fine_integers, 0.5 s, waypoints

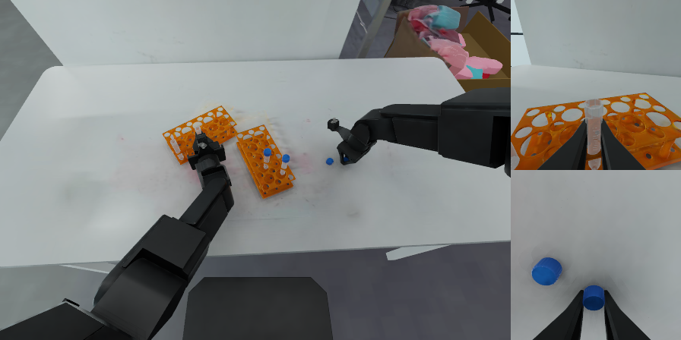R 605 -272 13, 0 1 -100, 64 -77 -1, 20. L 645 184 80, 93 36 2, 36 -93 -1, 13. Base. Camera 221 24 623, 49 -1 -87, 0 -100 1
60472,-27213,1254,-29418,-10698,-118,2002,64545,18381,8035,-19968,-3666,-20275,1253,0,0,0

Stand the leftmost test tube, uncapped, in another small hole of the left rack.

60477,-27285,1250,-29456,-10591,-129,3661,64480,18579,7632,-19942,-3641,-20295,3724,0,0,6
